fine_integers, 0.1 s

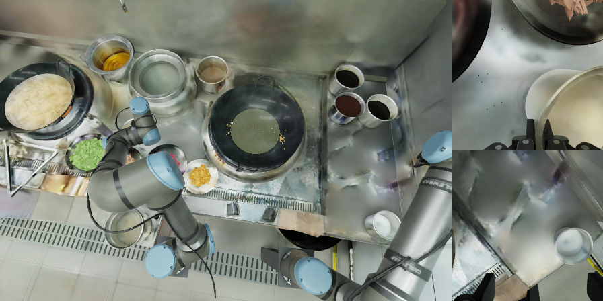R 345 -590 482, 1 -3 -100, -65 -76 1, 88. L 586 515 96, 3 27 -96, 13 96 27, 9. Camera 109 45 1207, 34 3 -94, 8 -100 0
34502,-59002,48209,29260,-10857,307,8752,58612,51514,9594,2040,30985,4228,947

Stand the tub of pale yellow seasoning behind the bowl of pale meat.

34489,-58997,48203,29257,-10862,303,8760,58523,53333,7549,1037,31061,4369,3
